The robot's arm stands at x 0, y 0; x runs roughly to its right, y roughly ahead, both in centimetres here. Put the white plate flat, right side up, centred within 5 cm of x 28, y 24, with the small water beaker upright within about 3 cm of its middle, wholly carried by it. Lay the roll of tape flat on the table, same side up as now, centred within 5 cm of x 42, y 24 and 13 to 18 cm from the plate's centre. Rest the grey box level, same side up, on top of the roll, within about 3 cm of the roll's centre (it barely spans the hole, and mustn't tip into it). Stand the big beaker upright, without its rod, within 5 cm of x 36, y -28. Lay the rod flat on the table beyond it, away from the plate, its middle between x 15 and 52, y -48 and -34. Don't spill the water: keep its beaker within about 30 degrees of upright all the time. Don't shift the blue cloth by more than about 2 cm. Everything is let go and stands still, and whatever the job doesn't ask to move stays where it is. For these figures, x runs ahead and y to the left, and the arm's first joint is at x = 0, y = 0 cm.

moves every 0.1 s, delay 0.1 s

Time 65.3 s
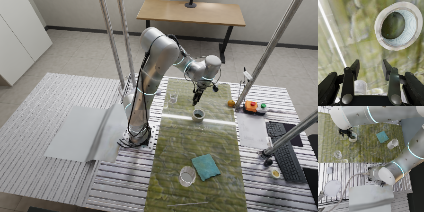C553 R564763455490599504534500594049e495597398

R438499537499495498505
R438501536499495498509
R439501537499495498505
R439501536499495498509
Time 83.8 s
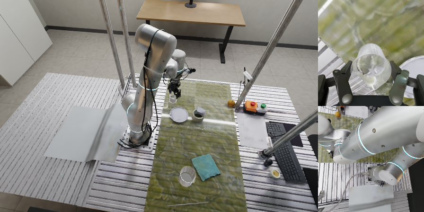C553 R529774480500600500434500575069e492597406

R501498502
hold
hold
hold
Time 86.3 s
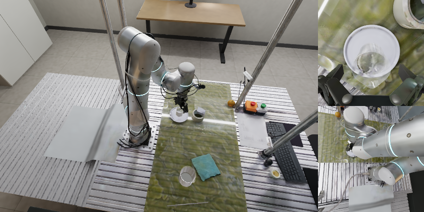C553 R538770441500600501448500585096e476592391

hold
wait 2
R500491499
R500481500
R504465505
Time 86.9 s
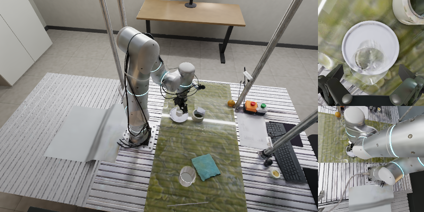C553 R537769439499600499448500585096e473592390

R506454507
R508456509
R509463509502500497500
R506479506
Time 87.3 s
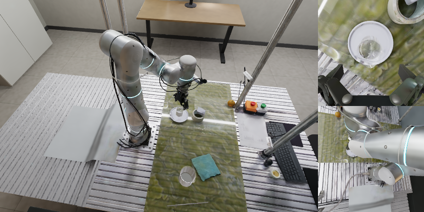C553 R537755439499600499447500585096e459591385

R504491504
R501498502
hold
hold
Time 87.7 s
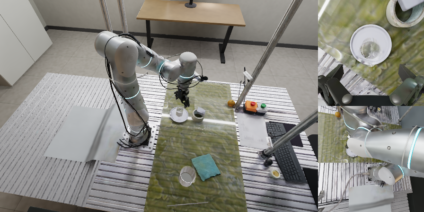C553 R538752440500600500447500585096e455592384

hold
hold
hold
hold
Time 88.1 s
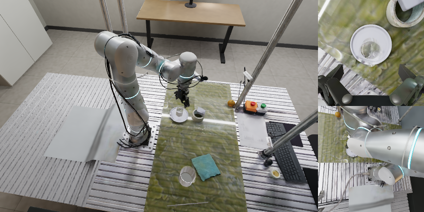C553 R538752440500600500448500585096e455592384

hold
hold
hold
hold
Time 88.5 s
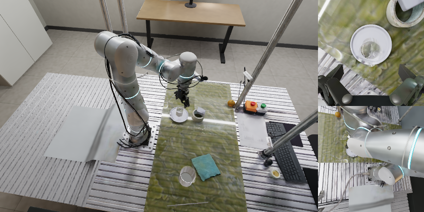C553 R538752440500600500448500585096e454592384

hold
hold
hold
hold
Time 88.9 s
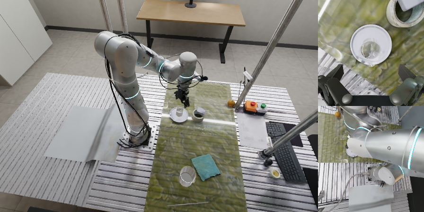C553 R538752440500600500448500585096e454592384

done
